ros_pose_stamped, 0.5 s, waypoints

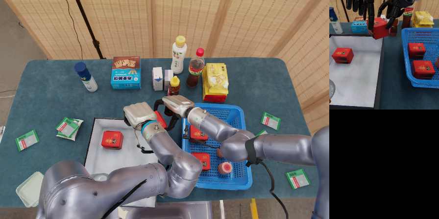R 453 -53 185, -28 73 -62, 94 33 -4, 76, tips -23 78 128, -35 141 136, -34 80 85, -48 80 71, -62 79 58. L 434 10 201, -3 0 -100, 97 26 -3, 86, tips -5 73 136, 7 146 142, 19 78 94, 34 77 79, 51 79 68. Camera 199 -22 831, 41 -7 -91, -12 -99 2
right_pose: {position: {x: 0.4530, y: -0.0526, z: 0.1852}, orientation: {x: -0.527, y: -0.731, z: -0.236, w: 0.363}}
right_gripper: {position: 0.0759}
right_thumb: {thumb_x: -0.0234, thumb_y: 0.0783, thumb_z: 0.1284}
right_index: {index_x: -0.0355, index_y: 0.1407, index_z: 0.1357}
right_middle: {middle_x: -0.0345, middle_y: 0.0802, middle_z: 0.0853}
right_ring: {ring_x: -0.0483, ring_y: 0.0801, ring_z: 0.0710}
right_little: {little_x: -0.0615, little_y: 0.0792, little_z: 0.0576}
left_pose: {position: {x: 0.4342, y: 0.0096, z: 0.2006}, orientation: {x: -0.609, y: -0.793, z: 0.010, w: 0.012}}
left_gripper: {position: 0.0862}
left_thumb: {thumb_x: -0.0053, thumb_y: 0.0729, thumb_z: 0.1364}
left_index: {index_x: 0.0072, index_y: 0.1464, index_z: 0.1418}
left_middle: {middle_x: 0.0192, middle_y: 0.0781, middle_z: 0.0944}
left_ring: {ring_x: 0.0342, ring_y: 0.0772, ring_z: 0.0789}
left_little: {little_x: 0.0509, little_y: 0.0789, little_z: 0.0684}

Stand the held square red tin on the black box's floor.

right_pose: {position: {x: 0.4484, y: -0.0318, z: 0.1811}, orientation: {x: -0.543, y: -0.719, z: -0.247, w: 0.358}}
right_gripper: {position: 0.0307}
right_thumb: {thumb_x: -0.0235, thumb_y: 0.0781, thumb_z: 0.1285}
left_pose: {position: {x: 0.4368, y: -0.0012, z: 0.1846}, orientation: {x: -0.606, y: -0.795, z: 0.010, w: 0.012}}
left_gripper: {position: 0.0920}
left_thumb: {thumb_x: -0.0053, thumb_y: 0.0732, thumb_z: 0.1362}
left_index: {index_x: 0.0072, index_y: 0.1461, index_z: 0.1418}
